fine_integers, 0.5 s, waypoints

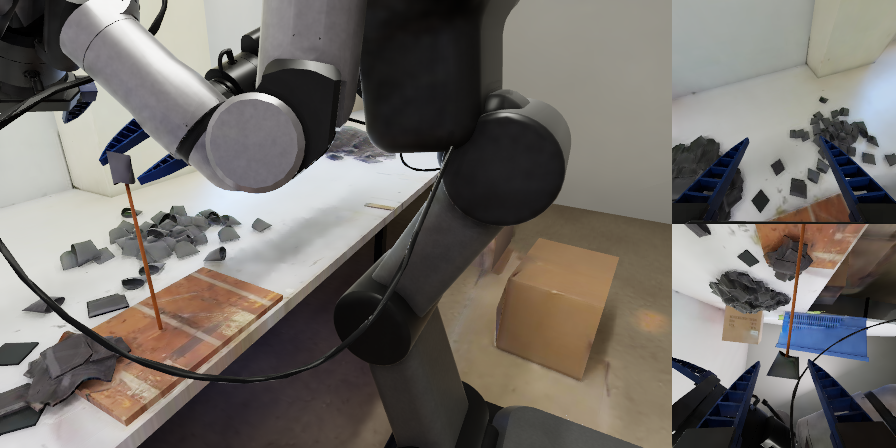R 226 311 233, 12 92 -38, -98 7 -16, 69. L 441 311 264, 79 -23 -57, -30 -95 -3, 102. Camera -209 598 352, 44 -81 -39, -88 -48 0
22551,31078,23349,-14787,14216,8141,6912,44053,31102,26447,26529,-4232,13950,10218

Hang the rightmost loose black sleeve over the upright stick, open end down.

21453,27085,28018,-14789,14213,8137,6988,44053,31102,26447,26529,-4232,13950,10220
